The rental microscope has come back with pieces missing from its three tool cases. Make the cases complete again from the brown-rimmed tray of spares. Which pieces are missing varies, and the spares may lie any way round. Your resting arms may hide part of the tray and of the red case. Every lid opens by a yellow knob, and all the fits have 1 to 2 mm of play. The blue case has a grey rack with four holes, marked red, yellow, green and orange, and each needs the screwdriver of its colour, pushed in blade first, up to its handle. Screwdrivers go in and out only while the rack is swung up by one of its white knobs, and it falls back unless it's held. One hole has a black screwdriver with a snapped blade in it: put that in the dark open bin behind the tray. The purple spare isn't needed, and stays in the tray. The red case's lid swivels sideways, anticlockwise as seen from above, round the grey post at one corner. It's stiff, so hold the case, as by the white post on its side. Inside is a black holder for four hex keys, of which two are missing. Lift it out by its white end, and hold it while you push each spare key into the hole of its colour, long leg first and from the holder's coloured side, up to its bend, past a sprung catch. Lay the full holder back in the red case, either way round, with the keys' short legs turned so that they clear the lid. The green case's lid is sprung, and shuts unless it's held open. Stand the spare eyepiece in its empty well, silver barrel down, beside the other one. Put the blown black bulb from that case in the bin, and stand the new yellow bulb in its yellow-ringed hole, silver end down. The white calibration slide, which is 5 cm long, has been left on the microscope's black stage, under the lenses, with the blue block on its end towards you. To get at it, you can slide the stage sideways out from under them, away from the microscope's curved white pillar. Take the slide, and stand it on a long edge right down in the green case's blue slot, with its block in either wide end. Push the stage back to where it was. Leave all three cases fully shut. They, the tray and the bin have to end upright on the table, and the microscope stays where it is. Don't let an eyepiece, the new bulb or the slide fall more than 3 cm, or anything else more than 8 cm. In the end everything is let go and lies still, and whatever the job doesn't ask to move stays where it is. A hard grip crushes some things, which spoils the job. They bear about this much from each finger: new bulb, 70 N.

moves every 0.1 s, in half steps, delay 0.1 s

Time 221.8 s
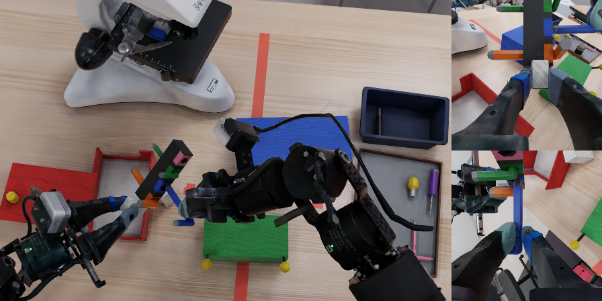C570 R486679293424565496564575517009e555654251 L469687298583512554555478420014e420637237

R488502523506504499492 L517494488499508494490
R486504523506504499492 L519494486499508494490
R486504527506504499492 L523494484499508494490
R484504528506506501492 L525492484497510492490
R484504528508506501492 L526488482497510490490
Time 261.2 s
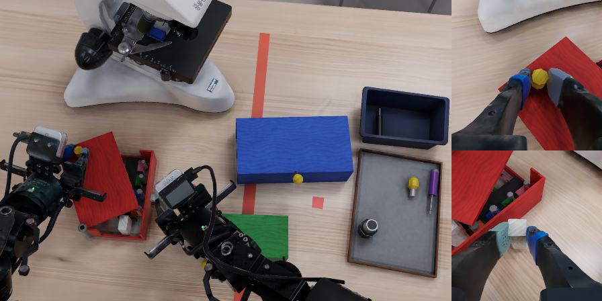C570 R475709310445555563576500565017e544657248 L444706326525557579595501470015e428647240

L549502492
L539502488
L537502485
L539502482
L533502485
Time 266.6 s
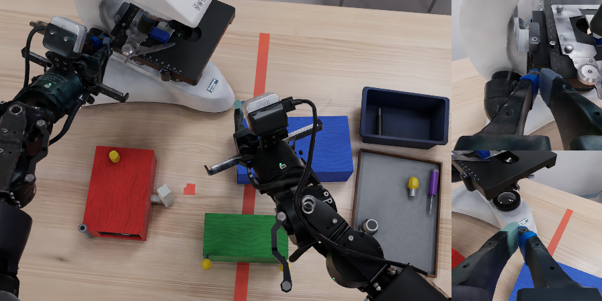C570 R505675333463534587592500539000e561653248 L457677359539534585591502458000e434647262

L544502480
L535502483
L525502488
L513502493
L510502495
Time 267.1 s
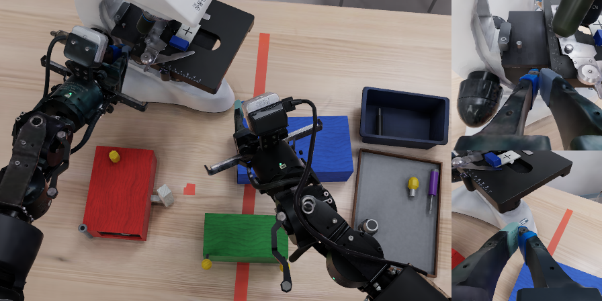C570 R505675333463534587592500539000e561653248 L464677356540534585590501457000e435648259

L491490485
L471480472
L476464462500502500514
L489452463500498500507
L532464479500500500520
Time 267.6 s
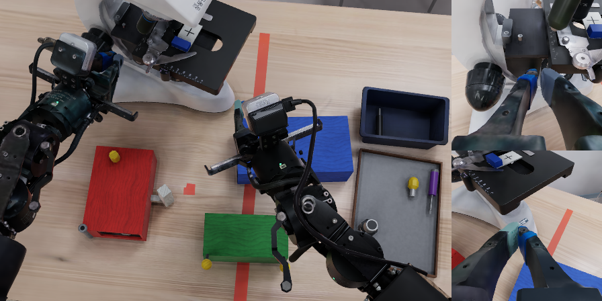C570 R505675333463534587592500539000e561653248 L462673350541535584590500456006e431647254

L556482497500500500515
L564492502500500500511
L539492505
L529494505500500500519
L527496506498498500519
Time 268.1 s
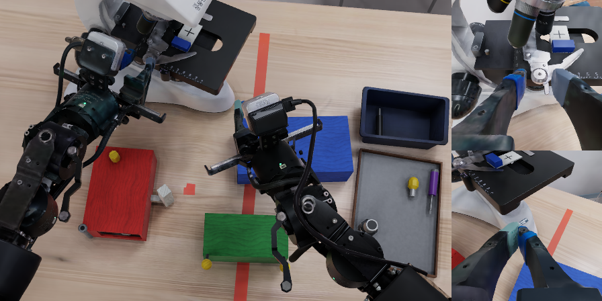C570 R505675333463534587592500539000e561653248 L471670348541536584590500456028e433649254

L534494503500500500511
L526494504
L520496504
L516496505
L514496505
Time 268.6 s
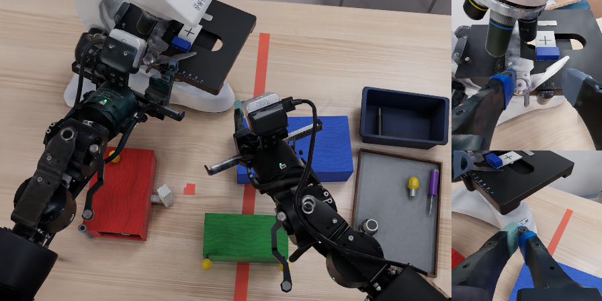C570 R505675333463534587592500539000e561653248 L478670349541537583590501456042e436650255

L514496503
L514496503498498500500
L510496503
L504494504
L500496502
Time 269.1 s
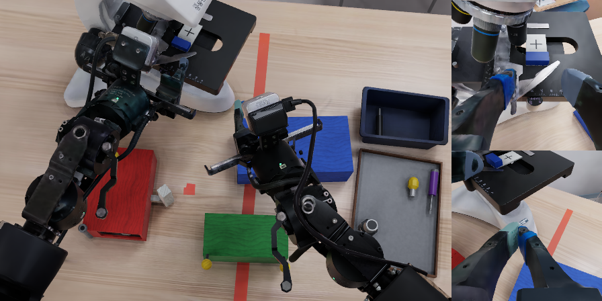C570 R505675333463534587592500539000e561653248 L481670349540538583590500456042e438651257

hold
hold
hold
L507500513502500500494
L512502521502500500494
L510506521
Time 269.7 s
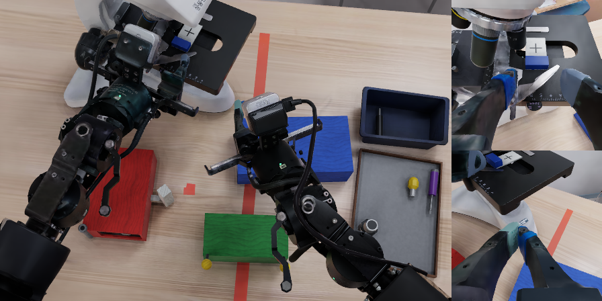C570 R505675333463534587592500539000e561653248 L482670351540538584590501457039e438651258

L505504514
L505504512
L505506512
L507506511
L505508510
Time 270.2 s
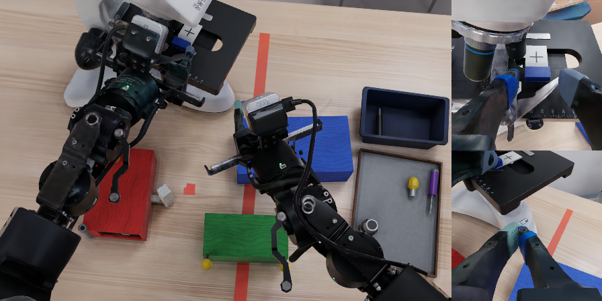C570 R505675333463534587592500539000e561653248 L484671354540538584590501457037e441651261

L505508512
L505508510
L503504506
hold
L500500500500502500479
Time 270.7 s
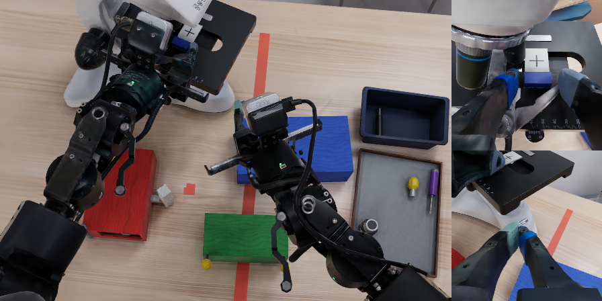C570 R505675333463534587592500539000e561653248 L485672356540538584590501457037e443651263

L500500500500502500479
L498500500500500500488
L498502500500500500491
L498502500500500500491
L498502500500500500491
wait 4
L496492496
L493484493
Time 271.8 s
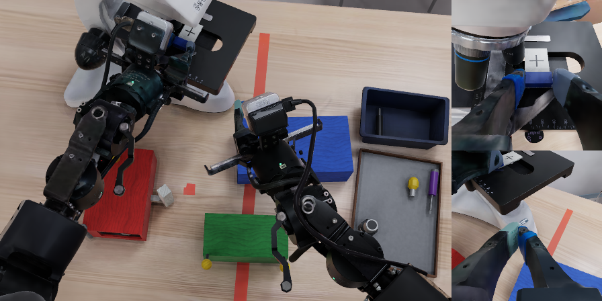C570 R505675333463534587592500539000e561653248 L485672356540537583590501456025e442651262

L485472469
L471470448
R486508523500498502500 L466470437
R474514545 L468468437
R480508540 L480480460
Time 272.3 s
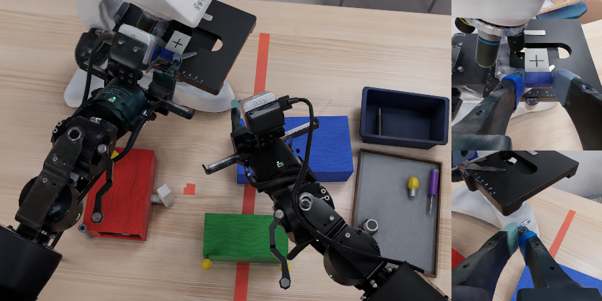C570 R503677335462534586591500540000e560653249 L480666346541537583590501456025e435650255

R472494529 L483482465
R470496521 L480482462
R468496519 L478482462
R475494512 L488488475
R475492512 L495494488
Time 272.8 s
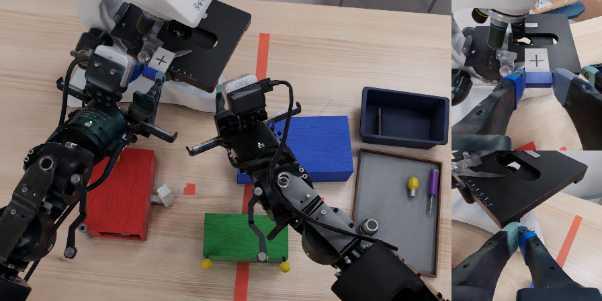C570 R498678340463534586592501540000e553654254 L476661337541537583590501456025e429647247

R475494512 L497498494
R473492512 L496500498
R477492510 L496500498
R479492510
R479492510
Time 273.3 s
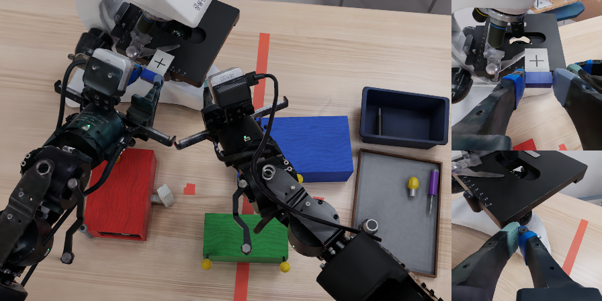C570 R494678343463535586592501539000e549653257 L476661336541537583590501456025e428647246

R485492507
R486492505
R484494505e499492516
R486492505e501492516
R490492505
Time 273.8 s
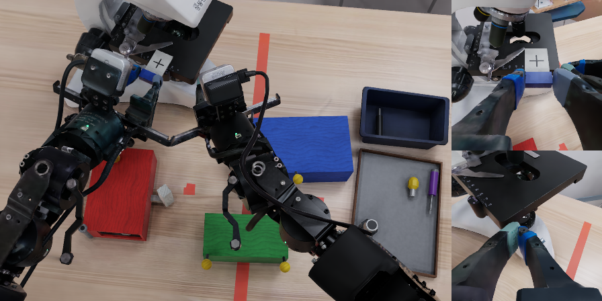C570 R491678344463534586592500539000e547653259 L475661336541537583590501456025e428647246

R496494502
R498496502
R498496502
R498496502
R498496502
hold
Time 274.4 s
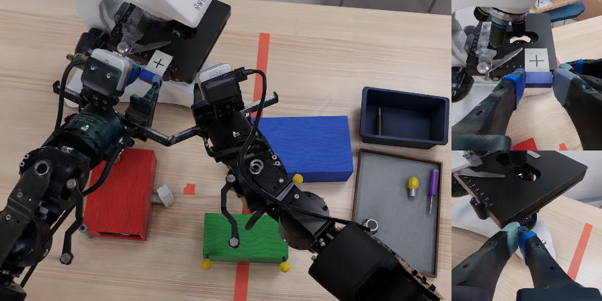C570 R491678344463534586592500540000e547652260 L475661336541537583590501456025e428647246

hold
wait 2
R496498502500498500500
R492498505
R494496505
R494496501
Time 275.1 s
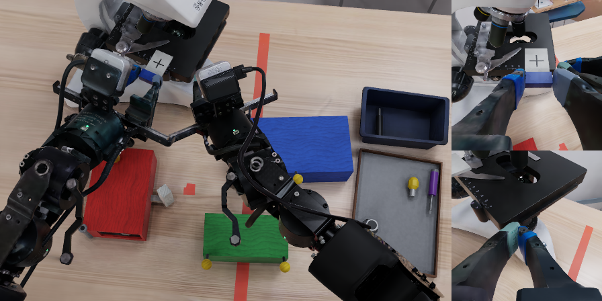C570 R490677345462534586591500541000e548652260 L475661336541537583590501456025e428647246

R510490481
R525484462
R537478446502496498500
R549484439499496494500
R540488454499498494500
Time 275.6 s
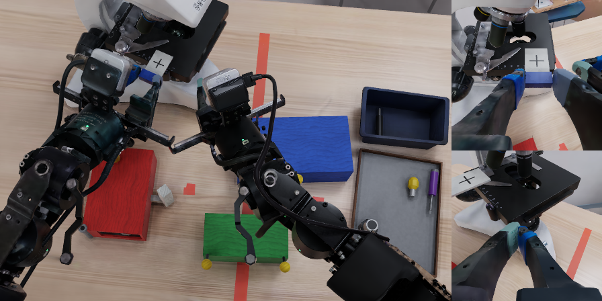C570 R493670338458531586590501544000e554652256 L475661336541537583590501456025e428647246

R543506460503490492514 L522512482490506497490
R548520455507480487506 L545522464479514492490
R547524466505486488500 L541518468483512493490
R549528463505484488500 L543518468481514494490
R548526455509476489500 L553524459477516492490
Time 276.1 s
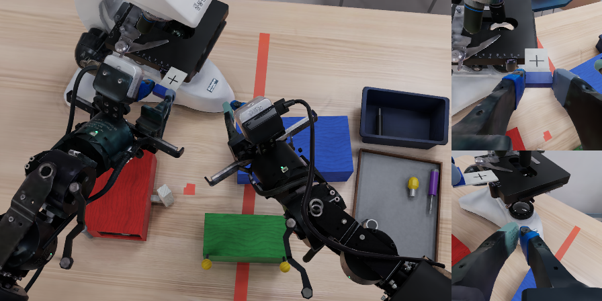C570 R501669329449527582583492554003e567650249 L481664331547545576587493451025e429647246

R545528468503486490500 L540514472485512493490
R549530467503486486505 L541514470485512493490
R549522459511476487505 L551520461477516492490
R547526470507484487505 L543516470483512493490
R549532469505484486505 L540514472485512493490
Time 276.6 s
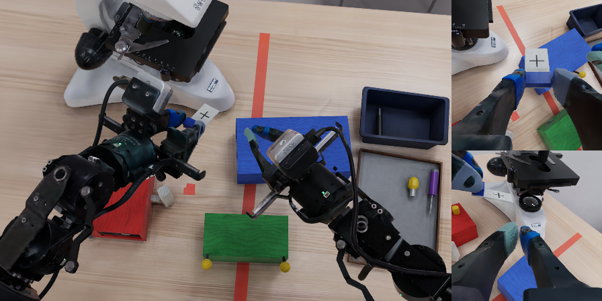C570 R509672321436523573571481568005e578643244 L491670322557555561581478445025e430648247

R549526459509476487500 L549520461479516492490
R545526470507486487500 L539516470483512493490
R549528469507486485500 L540516472483512493490
R548524457511476487500 L549522463477514492490
R545526470505484486500 L541518470483512493490
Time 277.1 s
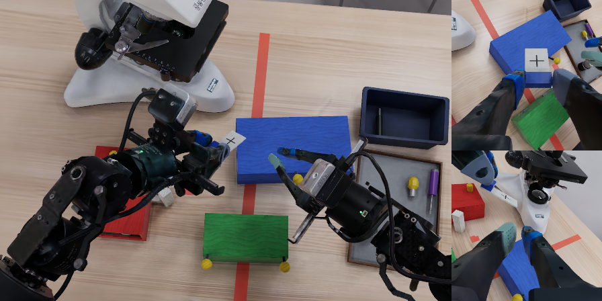C570 R517675312424521562555470578008e584637241 L500674314565560546573465442025e433650248

R548526472505484486500 L539518470483512493490
R549520459511474487500 L549522461477514492490
R546522472507484487500 L541516468483512493490
R548522476509486487505 L539516470483512493490
R547520464513476487505 L547522462477516492490
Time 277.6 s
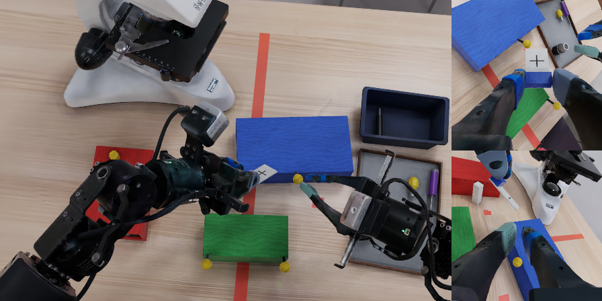C570 R527679304416523549538460583009e588632239 L510679306573562529565451442025e438653250

R542520472507484487500 L539518468483514493490
R544518474509484487500 L537518470483512493490
R545518464513476487500 L545520464479514492490
R542520476509484487500 L541516468483512493490
R537514483507488489500 L534514475486510495490
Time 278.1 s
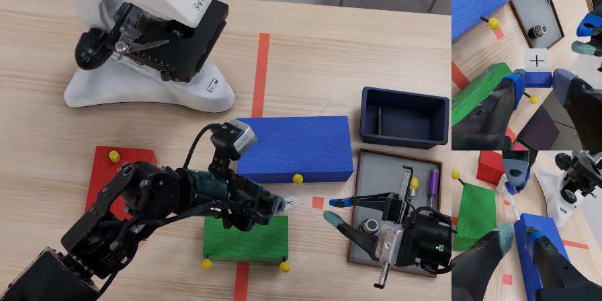C570 R535682295410526534518451585013e590630239 L519684297578561510556437446025e443655252

R532512479509486491500 L532514477486510495490
R532516479509486489500 L532514475488510495490
R527512484507490491500 L526510480489508495490
R519508490505494493500 L519506486492506497490
R507512493503494494505 L509502493
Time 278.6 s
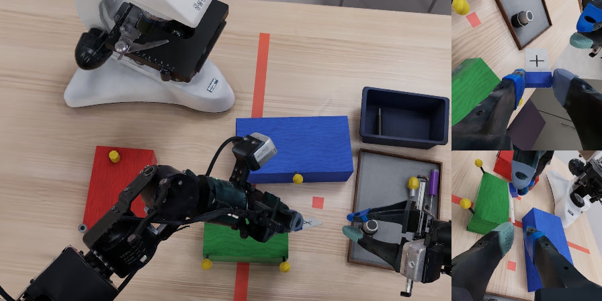C570 R541684291407528526506445583013e590629240 L526687292581559498550430450025e448657253

R498514496504496496505 L506500499
R490512499504496496500 L506498499
R486512497504494498500 L506498499
R488514499504496496500e492516499 L504498498
R488514499504496496500 L504498498
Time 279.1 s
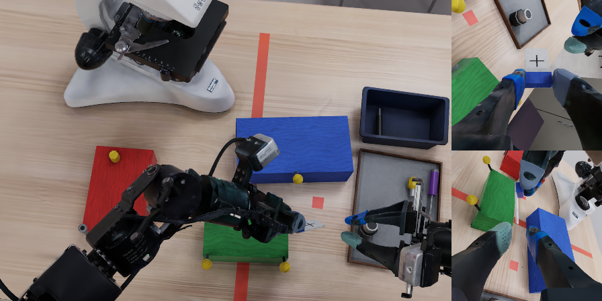C570 R540686290407530522501442582017e589630241 L526687291581559497550429450025e448657253

R492510499
R496510496
R502508498
R502508498
R502508498
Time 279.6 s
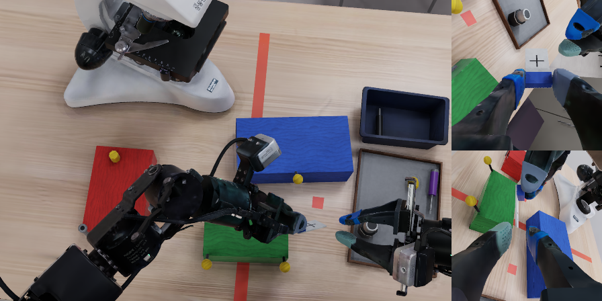C570 R538686290407530521500441581017e588631241 L526687291581559497550429450025e448657253

R502506500
hold
hold
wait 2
R488504503
R478508506500498502500
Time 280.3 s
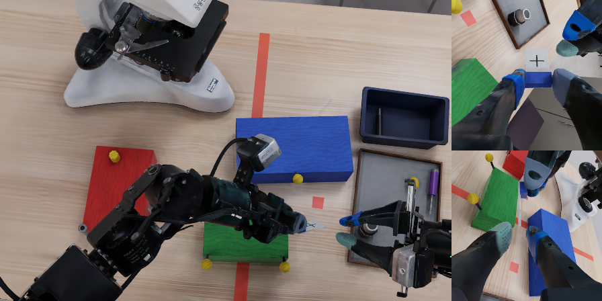C570 R538688290407531521499442581017e588632241 L526687291581559497549429450025e448657253

R472508505
R480504504
R484502503
R486502503
R484502501
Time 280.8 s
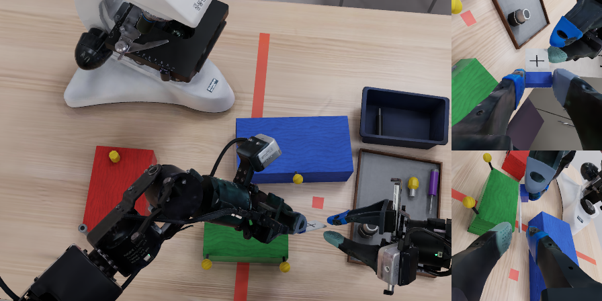C570 R534690291407530521500442581017e587634241 L526687291581559497549429450025e448657253

R482502502
R482502502
R486500501
R492498501
R496498500
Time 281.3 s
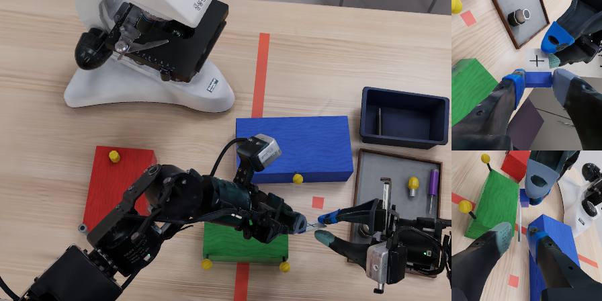C570 R531690291407530521500442581017e586635242 L527687291581559497549429450025e448657253

R496498500500498500483
R498498500500498500483
R498498500502498502494
hold
hold
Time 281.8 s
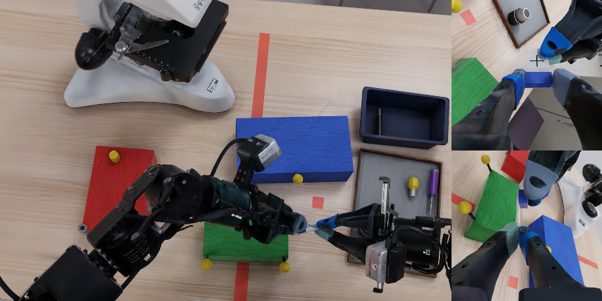C570 R531690291407530521499442581002e586635242 L526687291581559496550429450025e448657253

hold
hold
hold
hold
hold
L500500500500500498516
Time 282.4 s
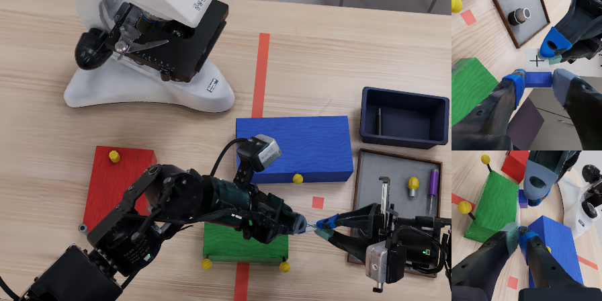C570 R531690291407530521499441581001e586635242 L526687291581559496550429450025e448657253

L500500500500500498516
L500502502500500500512
L498504502
hold
hold
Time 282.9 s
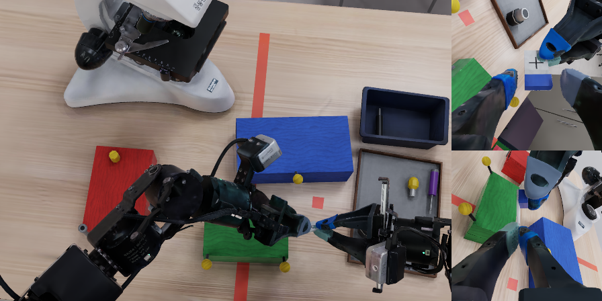C570 R531690291407529520499441581001e586635242 L527687291581558496549428450040e448657253

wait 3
L486492501
L474484500500500502500
R490498499487504489499 L464478505502498502500
R478494496476508480499 L463478507502496502500
R475486490476508482499 L450482521511492505500
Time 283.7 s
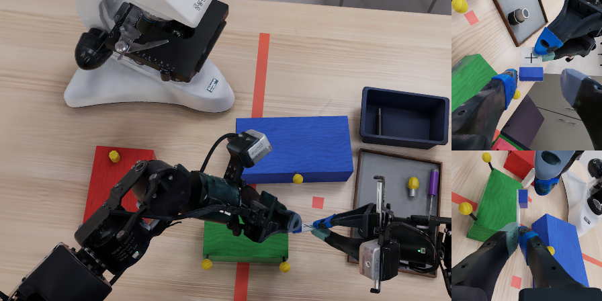C570 R529691291409536520497446584002e586634242 L522684292581558497549429449040e445656253

R479486492478506484499 L441484533519488506500
R483492491483506486499 L445488535519488506500e474492478
R483490493485506487499 L445490535521488506492e478492478
R483490493481506486499 L441488537523486506492
R481490494481506486499 L437490538521486508495
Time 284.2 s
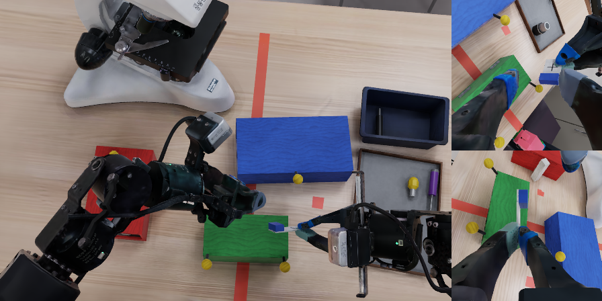C570 R524689290417553518497463593002e589630240 L509680300578561513557439444036e438653249

R480488496483506488499 L439488538521488506494
R478488498483506488499 L437488540523488506494
R478488498485504487499e500492522 L439490540521486508500
R474486498485504487499e501492528 L439490540521486508494
R476486500485504485499 L439488540523488508495
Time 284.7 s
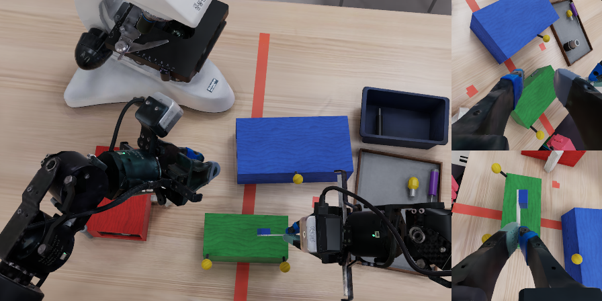C570 R520689287426566512499481598002e589630242 L495677310572560534566453442027e431649246

R476484504485504487499 L439490538521488508500
R472486499483504488499 L439492540521486508494
R472486499483504488499 L436492542521486508494
R470486497485504489499e487500537 L437492540519486506500
R480490500493502495499e494496527 L440494542519486508494
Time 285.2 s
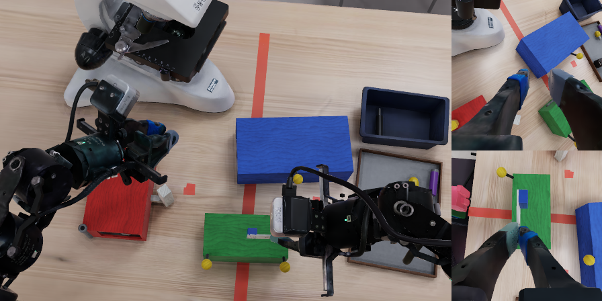C570 R516687286436577503503498600002e587631248 L480674321564555553575469442018e427646244

R490492505 L440496544521488508494
R499496506 L442494543519488506500
L442496545519486506500
L442496551521486506500
L446496549519488506500
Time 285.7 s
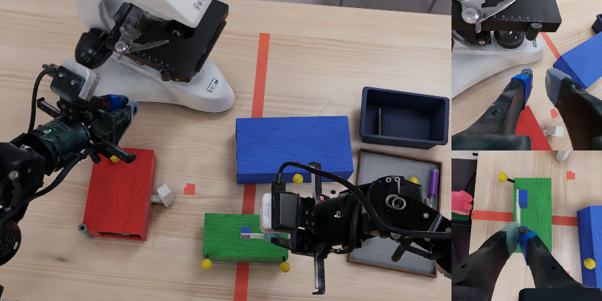C570 R514686287438578503503499600002e587630251 L467673332555548568582483446012e427645244

L451500553517488507495
L457504558516490505495
L461508558514490503500
L477508534506494501500
L482508528504496502496
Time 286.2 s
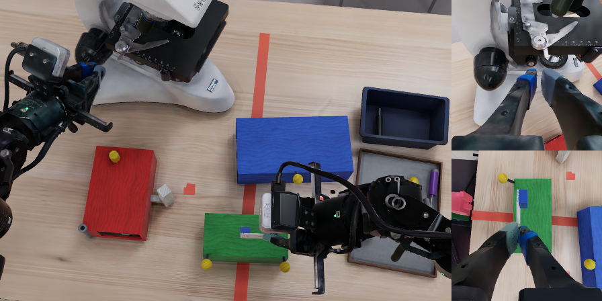C570 R514686287438578503503499600002e586630251 L455673345546540580588494452004e429646250

L485508530506496503500
L485508530506496501500
L490506523504498502500
L490506519504498502500e496490518
L491506517e493490515
